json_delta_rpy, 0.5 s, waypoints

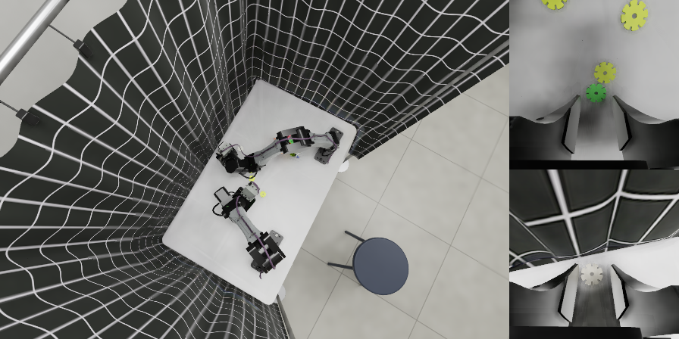R 458 12 22, 94 -19 -27, -19 -98 2, 44. L 222 176 33, -9 -48 -87, -99 16 1, 44. Camera 118 252 1385, 10 -18 -98, -85 -52 1

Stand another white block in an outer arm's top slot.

{"right": {"position": {"x": -5.8, "y": 0.7, "z": -13.7}, "rotation": {"roll": -1.0, "pitch": 1.0, "yaw": 1.0}}, "left": {"position": {"x": 0.1, "y": -0.2, "z": 0.1}, "rotation": {"roll": -0.1, "pitch": -0.1, "yaw": 0.0}, "grip": 0.51}}
